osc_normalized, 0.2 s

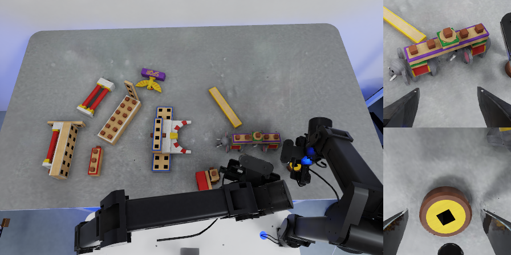R 225 -370 24, 0 0 -100, 95 -32 0, 73. L 189 -183 157, 68 -26 -68, -36 -93 1, 61. Camera 5 -8 847, 41 0 -91, -1 -100 0

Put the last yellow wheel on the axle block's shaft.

[-0.001, 0.000, -0.031, 0.000, 0.000, 0.000, -0.66, 0.000, 0.000, 0.000, 0.000, 0.000, 0.000, -0.39]
